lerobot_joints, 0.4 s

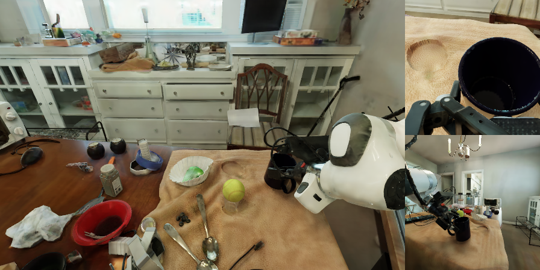R joints -8 6 22 -159 -110 129 -15, 427 -32 79, 58 -58 -57, -74 -67 -6, 87. Camera 382 530 511, 46 -73 -51, -85 -53 -1
{"j1.pos": -8.5, "j2.pos": 5.8, "j3.pos": 22.5, "j4.pos": -159.1, "j5.pos": -109.5, "j6.pos": 128.6, "j7.pos": -14.9, "grip.pos": 99}

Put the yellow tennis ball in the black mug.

{"j1.pos": -3.9, "j2.pos": -8.3, "j3.pos": 25.8, "j4.pos": -164.5, "j5.pos": -93.3, "j6.pos": 133.2, "j7.pos": -24.1, "grip.pos": 100}
